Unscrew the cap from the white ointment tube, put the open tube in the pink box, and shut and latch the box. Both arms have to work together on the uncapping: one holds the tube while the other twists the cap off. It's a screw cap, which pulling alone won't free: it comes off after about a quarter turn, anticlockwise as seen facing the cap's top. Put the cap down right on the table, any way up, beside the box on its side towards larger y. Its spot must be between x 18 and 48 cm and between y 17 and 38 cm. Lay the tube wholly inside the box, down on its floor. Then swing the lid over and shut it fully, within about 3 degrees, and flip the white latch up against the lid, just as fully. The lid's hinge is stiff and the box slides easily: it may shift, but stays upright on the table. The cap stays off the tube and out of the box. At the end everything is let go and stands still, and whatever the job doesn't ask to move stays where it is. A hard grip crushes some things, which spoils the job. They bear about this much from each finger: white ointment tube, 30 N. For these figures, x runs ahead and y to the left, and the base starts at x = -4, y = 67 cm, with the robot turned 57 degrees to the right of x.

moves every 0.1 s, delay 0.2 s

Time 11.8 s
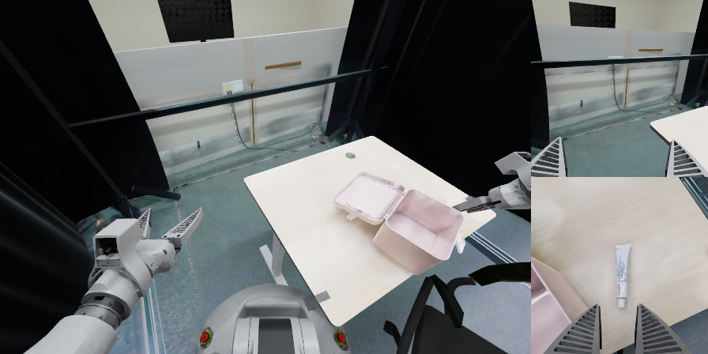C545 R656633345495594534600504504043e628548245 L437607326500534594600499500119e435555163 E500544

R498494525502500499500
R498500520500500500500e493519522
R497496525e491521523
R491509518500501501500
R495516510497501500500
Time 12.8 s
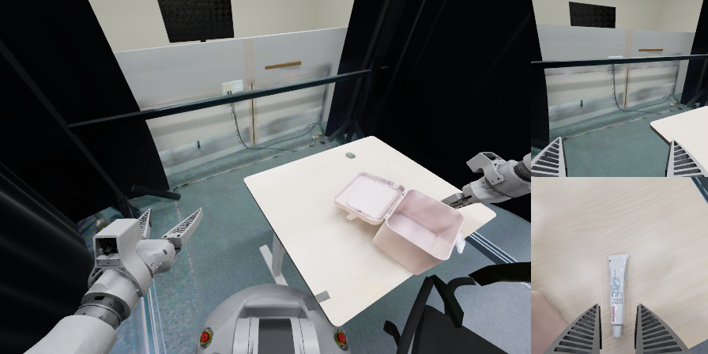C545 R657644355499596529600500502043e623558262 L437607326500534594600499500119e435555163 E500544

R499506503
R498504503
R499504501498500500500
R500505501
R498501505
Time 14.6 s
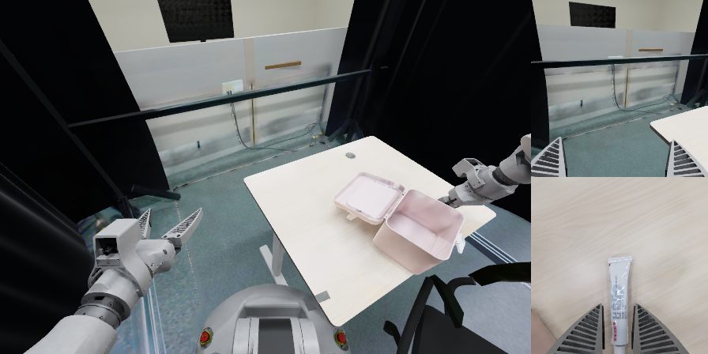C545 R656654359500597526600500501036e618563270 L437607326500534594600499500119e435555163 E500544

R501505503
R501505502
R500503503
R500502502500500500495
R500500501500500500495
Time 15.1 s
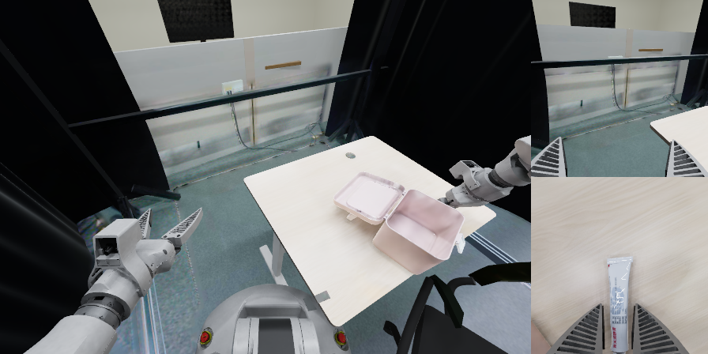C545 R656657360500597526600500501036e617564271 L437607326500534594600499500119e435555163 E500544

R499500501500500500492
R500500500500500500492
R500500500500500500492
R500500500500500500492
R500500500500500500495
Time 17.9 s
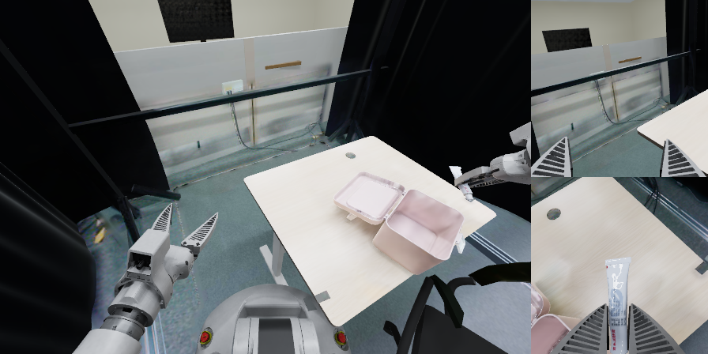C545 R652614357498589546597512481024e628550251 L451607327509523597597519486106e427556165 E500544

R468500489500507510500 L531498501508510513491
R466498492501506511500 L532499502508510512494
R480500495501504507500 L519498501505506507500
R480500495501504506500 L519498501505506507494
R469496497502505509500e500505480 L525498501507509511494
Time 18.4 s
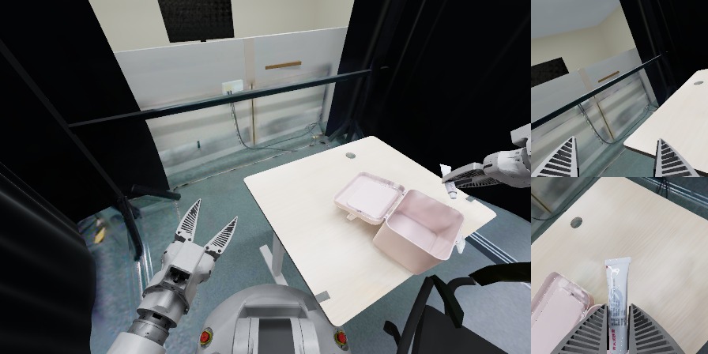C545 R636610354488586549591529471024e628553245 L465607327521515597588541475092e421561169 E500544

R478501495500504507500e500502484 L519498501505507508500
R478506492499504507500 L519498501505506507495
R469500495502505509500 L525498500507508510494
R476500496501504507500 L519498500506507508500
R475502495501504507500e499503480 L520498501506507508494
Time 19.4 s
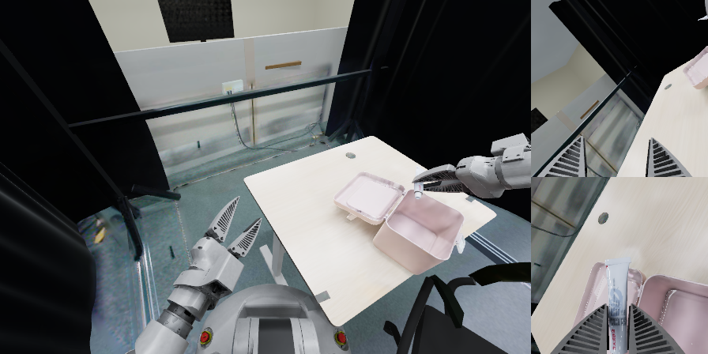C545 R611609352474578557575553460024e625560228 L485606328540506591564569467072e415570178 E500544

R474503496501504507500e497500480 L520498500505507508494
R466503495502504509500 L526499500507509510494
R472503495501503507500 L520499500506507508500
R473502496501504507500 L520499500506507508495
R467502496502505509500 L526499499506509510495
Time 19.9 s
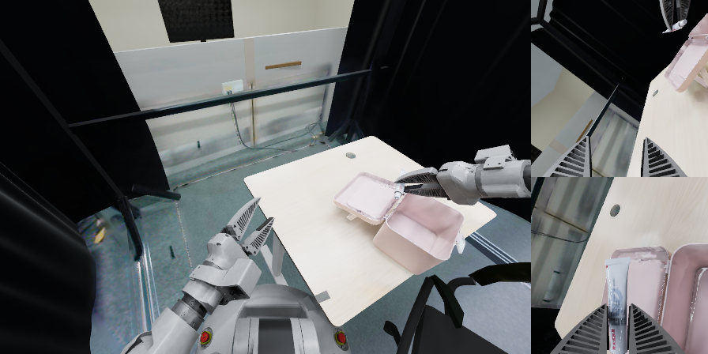C545 R597609351469572562564564457024e623564219 L496606328550505586548581468061e412575184 E500544

R473502495501504507500e495501483 L521499500505507508500
R474500496501504507500e496499484 L520497500506507508494
R467502496502505509500 L525499500507508510494
R473502496501503507500 L520499500505507508500
R475500497502504507500 L520498500505507508494
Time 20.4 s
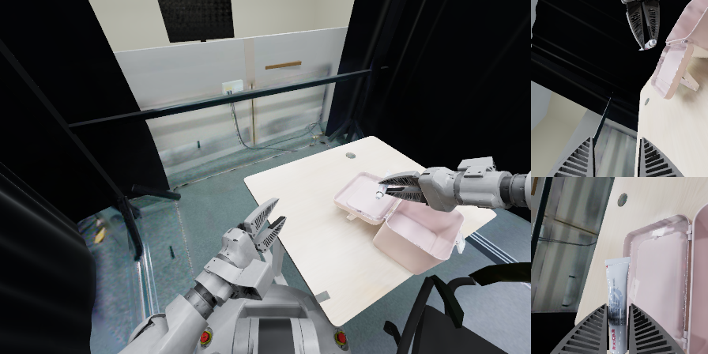C545 R583610350465566567551573455024e619567212 L506606328560505580531590471051e410579190 E500544

R467501496502505509500 L525498499507509511494
R474500496501504507500 L520497499506507508500
R476499497502504506500 L519497500506507507494
R473501497502504507500 L522499499506507509494
R473500497502504508500 L521499500506507509500
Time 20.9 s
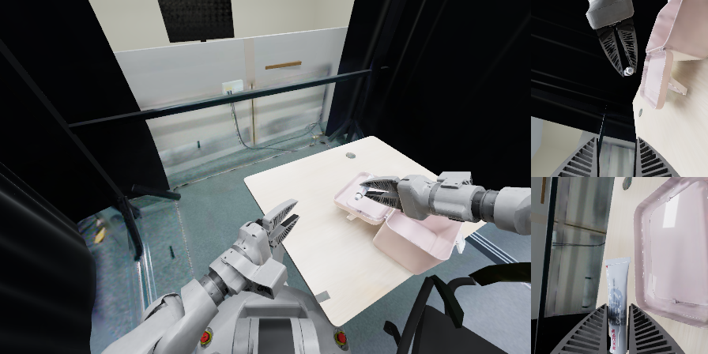C545 R569611349462559571538580454024e613572206 L516606328568508573514596476041e408584197 E500544

R486499499501502504500 L512497500504504504500
R488498499501502503500 L510498500503504504494
R486499499501502504500 L511500499503504505494
R486498499501502504500 L511498499503504504500
R489498500501502503500 L509498498503504503500
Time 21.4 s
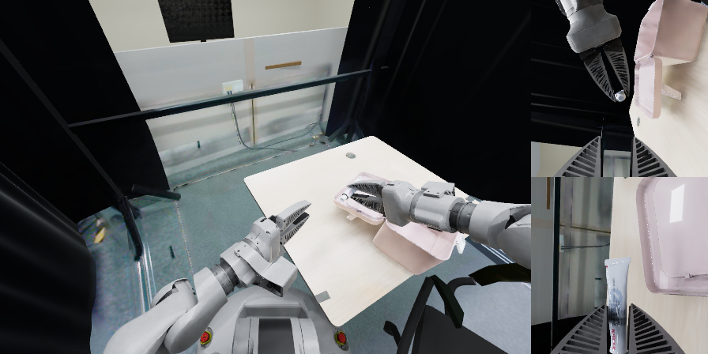C545 R560612348461554574529584454024e609575202 L524606328572511568502598482032e407588204 E500544

R491498500 L508499498503503503500
R493498500501501502500 L507500499502502503500
R493498500 L505500499501502502500
R494498499501501502500 L504499499501502502500
R494497500 L505499498502502502500
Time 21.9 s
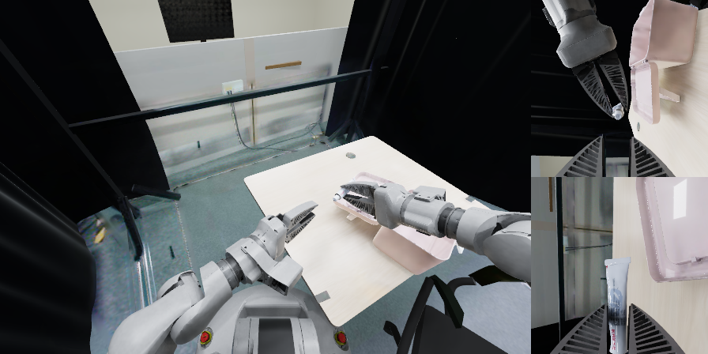C545 R555612348460552576524586454024e606577200 L527606328575512565496599485030e407589207 E500544

R494499499 L506499498502502502500
R495499499500500501500 L505499498
R497498500 L502500498
R498498500 L501500498
R498499500
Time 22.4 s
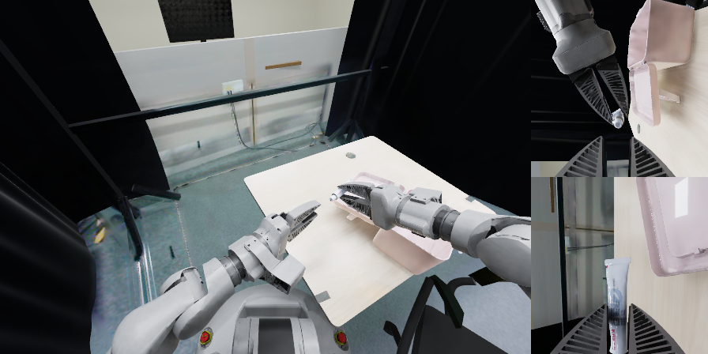C545 R553612348460551576522586454024e605577199 L529606328576513564494599487030e407590209 E500544

R498499499
hold
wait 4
L511501509
L519503517
L518502521
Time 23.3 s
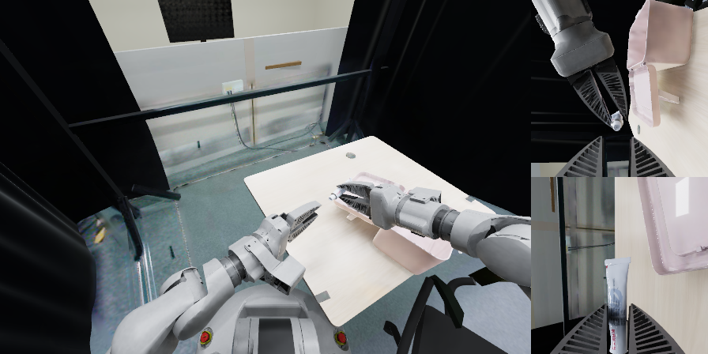C545 R552611348460550576521586455024e605577199 L530606328576513564493599487030e408591210 E500544

L513501520
L507501512
L505501510
L507503509
L507502509
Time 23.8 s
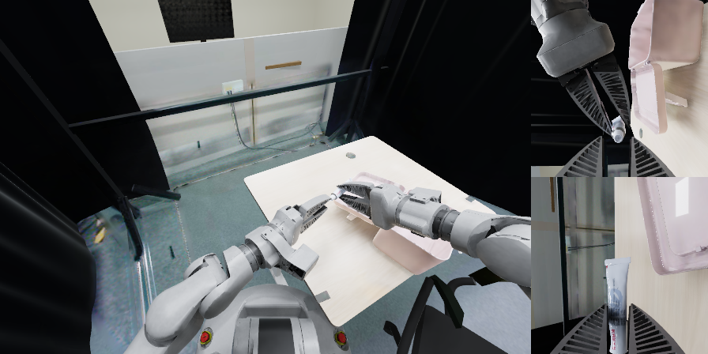C545 R552612348460550576521586454024e605577199 L537607334576513563493599488030e414597216 E500544

L505502508
L504501507
L503502506
L503502505
L503502505
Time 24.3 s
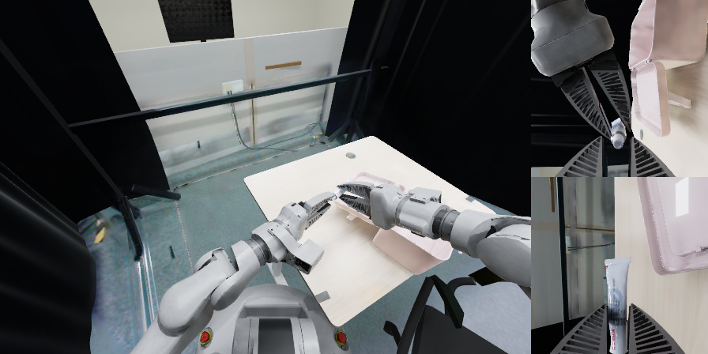C545 R552612348460550576521586454024e605577199 L541608337576513563493599488030e417599220 E500544

L504502505
L502501504
L500501503500499500495
L499501502500500500495
L500501501499500500492
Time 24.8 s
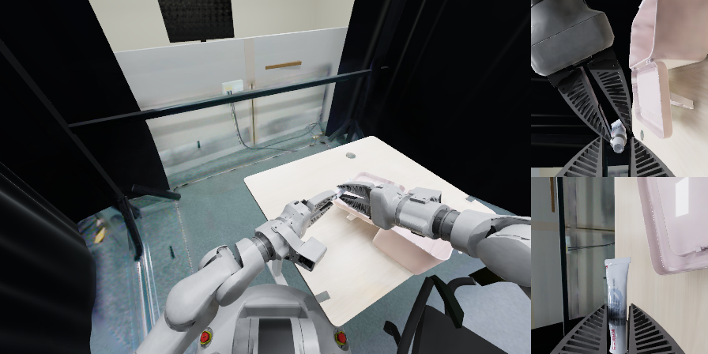C545 R552612348460550576521586454024e605577199 L543608339576513563493599488030e418600222 E500544

L500500501499500500492
L500500500499500499492
L500499501500500499493
L500500501500500500494
hold
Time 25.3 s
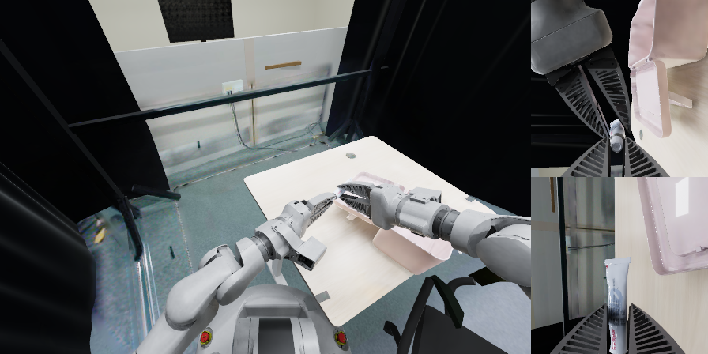C545 R552611348460550576521586455024e605577199 L543608339576513563493599488015e419600222 E500544

hold
hold
L500500500500500500506
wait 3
L500500500482496484500
L500500500464493469500
L499500500458492463500
L499500500458491463500
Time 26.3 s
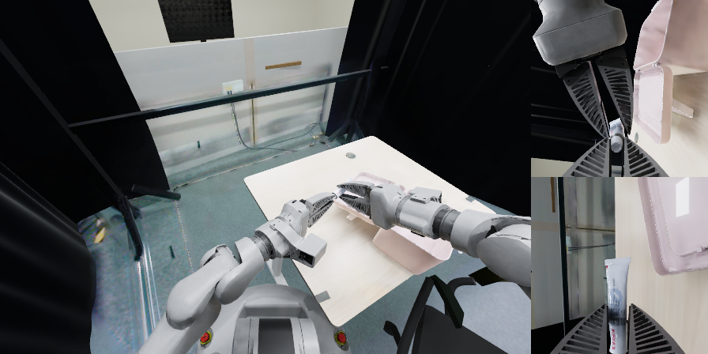C545 R552611348460550577521587455024e605577199 L543608339576513563508595471013e422600219 E500544

L499500501457491463500
L499500501457491463500
L499500501457491463500
Re499500499 L499500501475494478500e523496489
Re499500499 L499499502492497493500e497500501
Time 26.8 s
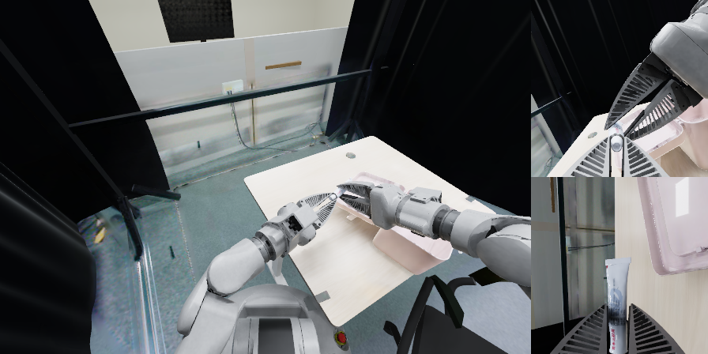C545 R553611348460550577521586454024e605577199 L543609339576513564560526424013e441600207 E500544

L499500501482496485500
Re500500500 L499500501483497485500e509499498
Re500500500 L499499501493498494500e496501502
Re500500500 Le485503506
L499500501483497485500
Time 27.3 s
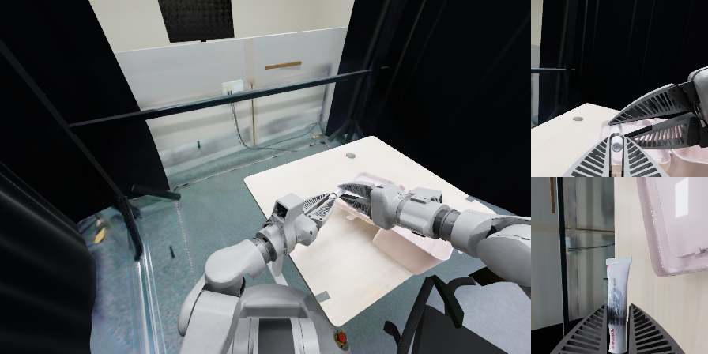C545 R553612348460550577521586454024e605577199 L543610339575513565566487426013e448599204 E500544

Re500500500 L499500501483497485500e510499498
Re500500500 L500499501492498494500e497501501
Re500500500 Le486503505
Re500500500 Le485503505
L500500500483496485500
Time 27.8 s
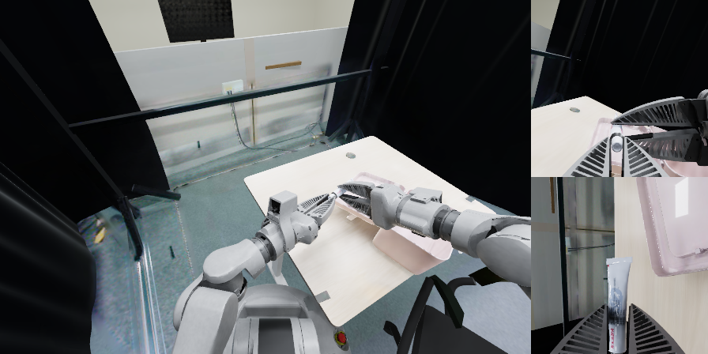C545 R553612348460550577521586454024e605577199 L542610339575513565565466432013e447599205 E500544

L497500498483496485500
L495499497493498494500
L491498493e486498494
L488498490e482497492
L491500493
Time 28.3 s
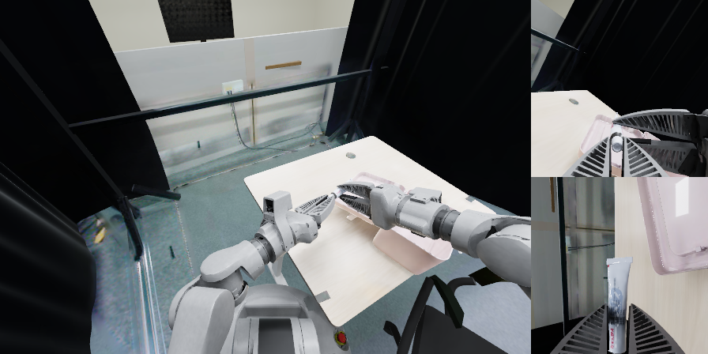C545 R552611348460550576521586455024e605577199 L541609338575513565561448440013e449598203 E500544

L492500494
L492499494
L492499493
L494499494
L495499495
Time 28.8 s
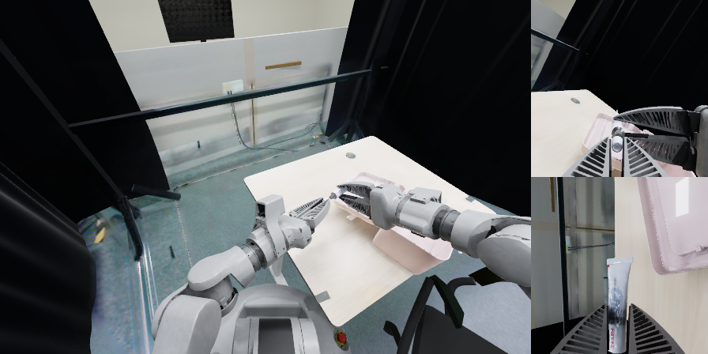C545 R552611348460550576521586455024e605577199 L537609334575514565561449440013e444597200 E500544

L495499496
L495499496
L495499496e492498496
L496499496e493498497
L497500499
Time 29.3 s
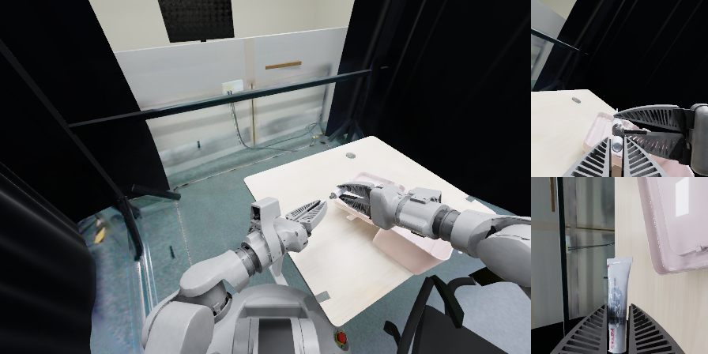C545 R552611348460550576521586455024e605577199 L535608333575514565561449440013e443596197 E500544

L498500500
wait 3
R512500498499498495500 L502506500502505506500
R524499496497496490500 L505512499503511511500
R527501493495494488500 L506515499504514514500
R525502492495493488500 L506515500505515515500
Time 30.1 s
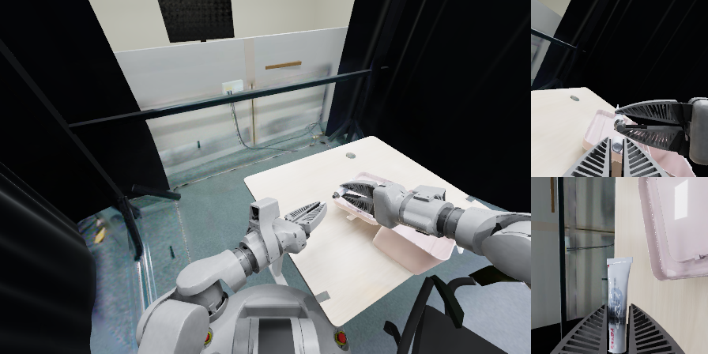C545 R556611348461553576526585454024e607576200 L535610331577516561560452437013e438597201 E500544

R525501492495494488500 L506515501505515515500
R526501492495494488500 L505516501505514515500
R526502493496493488500 L505516501505514515500
R526502493496493488500e519475510 L505517501505514515500
R526503492495494488500e519472510 L504516502506514515500
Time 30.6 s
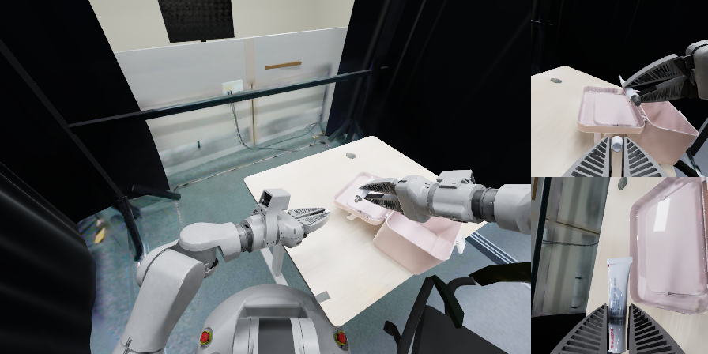C545 R570610345467566567547574451024e615569206 L539617330585532542551470419013e426602224 E500544

R524507490494494488500 L503516503506514516500
R524506491494494488500 L502517504505513516500
R524504493495494488500 L501516506505513515500
R523505494496493488500e512474510 L501516506506513515500
R524506493496493487500e512472510 L501516507506513515500
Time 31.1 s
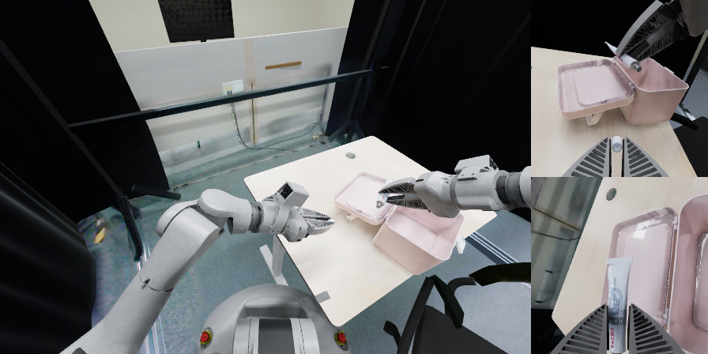C545 R584611342476577559565558451024e622559212 L543625328583550523534488407013e418600252 E500544

R522512489494493487500 L502516507506513515500
R522510491494494488500 L502515509506513515500
R523508494495494488500 L502515509506513515500
R524507495495494487500e506482511 L502514511506513514500
R524507494495494487500e506481510 L503514511506513514500
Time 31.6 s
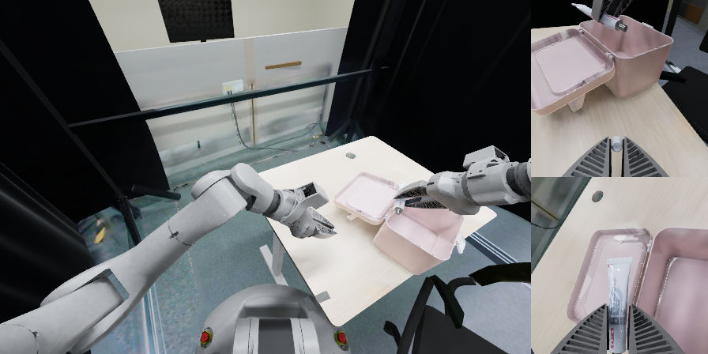C545 R596614340487585551581539455024e627550217 L546634326573568508510501400013e418589279 E500544

R522512490494494488500 L505512510507513514500
R521510492495494489500 L506510510506512513500
R518506495496495490500 L506507510505510510500
R514504496497496492500 L505505509505508508500
R508502497498497496500e502489502 L503502506504504505500
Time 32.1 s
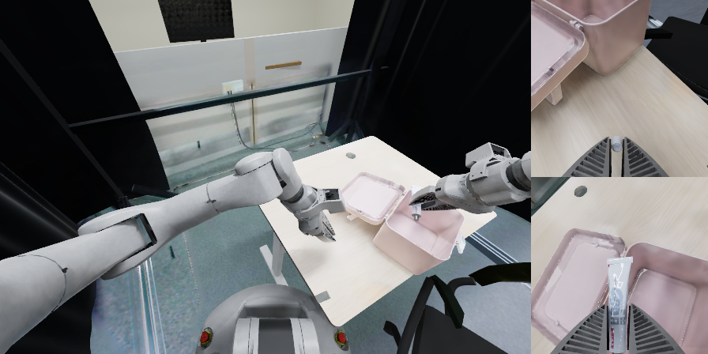C545 R607617338501590544590518461024e629545223 L548643326555583498486507401013e427575300 E500544

R508502497499498496500e502488501 L503501505503504504500
R507508493497498496500 L502504503502504504500e510482513
R506505496498498496500 L503504504502504504500e510481513
R506502498499498496500 L502501506502503504500
R506502497499498497500 L502501503502503503500
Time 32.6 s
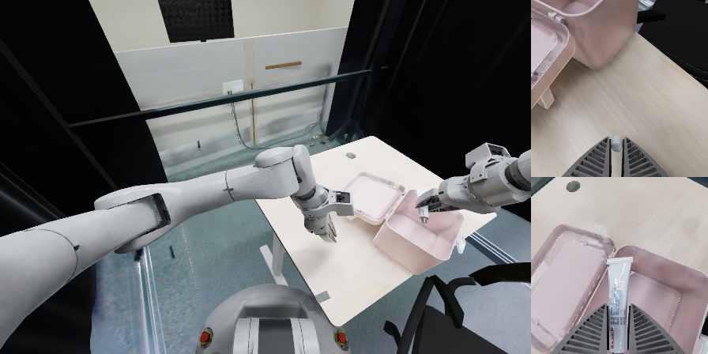C545 R612618337506591542593510464024e629541224 L550646327547588497476510403013e434567307 E500544

R505502497498498497500 L502502500501504503500
R506501498498498497500e501490503 L502504501501504503500
R505501498499498497500e501489501 L502502502502503503500
R502508493 L501501502
R500503497 L500500503e502494503
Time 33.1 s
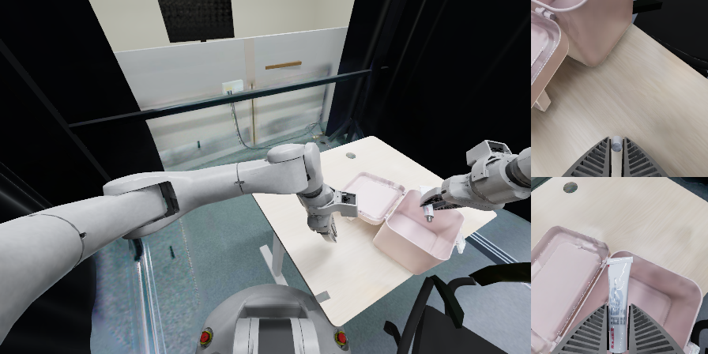C545 R615618337510591541594505467024e630540226 L551647328542591496470510405013e438562311 E500544

L499500503e500495502
L499500502
hold
hold
hold
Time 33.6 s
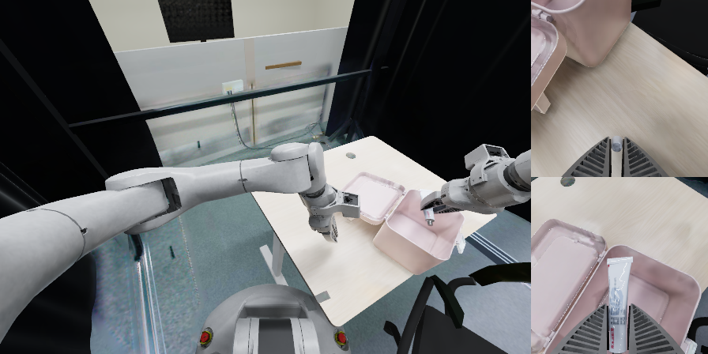C545 R615619336510591540594503467024e630539226 L551647328541591496469511406013e439561312 E500544

hold
R500515500496500501500 L501504501
R500530500493500503500 L503507501
R499525497494500502500 L504505499
R500525498495499501500 L504505499
R500533498494499501500 L505506499
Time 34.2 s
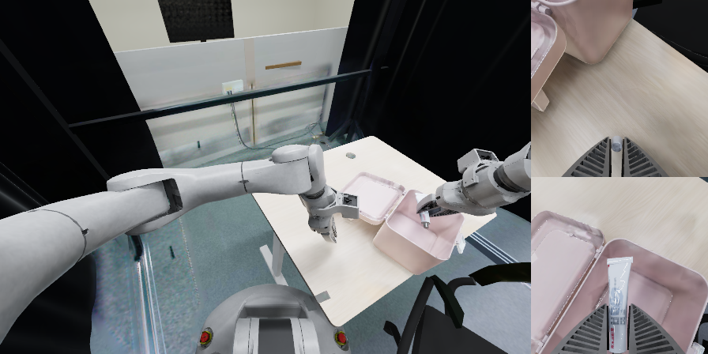C545 R615625337508593535594504467024e630539230 L551649328541591497469510405013e440561311 E500544

R500525497496500501500 L504505499
R499523498497500501500 L504505499
R501528499 L504506500
R500531498497500501500 L504506499
R500527498 L504506499
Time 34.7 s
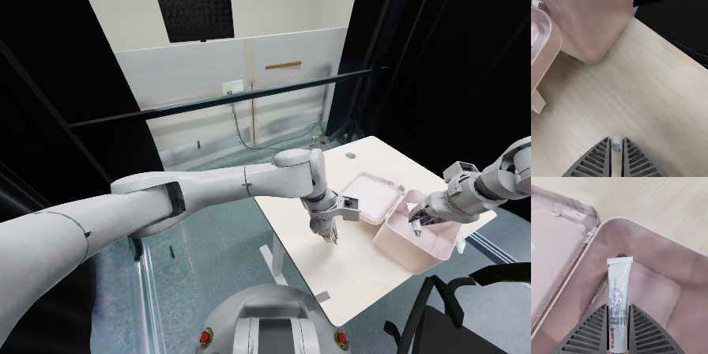C545 R615638336506595529594504467024e629540235 L552652328541591497469510405013e441562311 E500544

R501503516 L504504499
R501495524504500500500 L503503499
R501503513 L503503499
R502502512 L503503499
R501501507 L503501500
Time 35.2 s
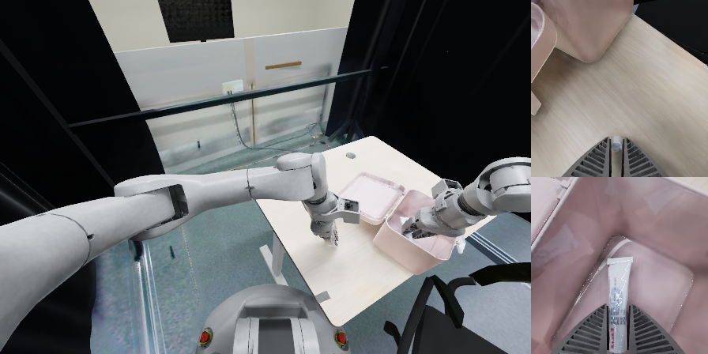C545 R615650333505597525594503467024e629546237 L553654328541591497469510405013e442563310 E500544

R501502505 L502501500
R501505502 L502501500
R501504504 L502501500
R501504503500500500500 L502501500
R501503504 L502501499
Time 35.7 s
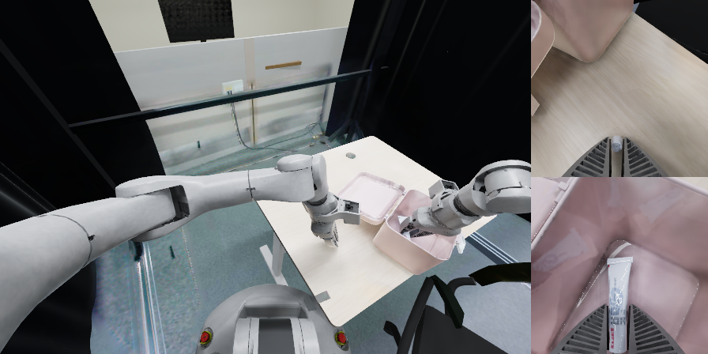C545 R615652335505596526594504467024e629548238 L554655328541591497469510405013e443564310 E500544

R501500506 L502501499
R500502503 L503501499
R500503501 L502501500
R500500502500500500514 L501501500500500499519
R500499503500500500513e499507502 L501500500500500499520
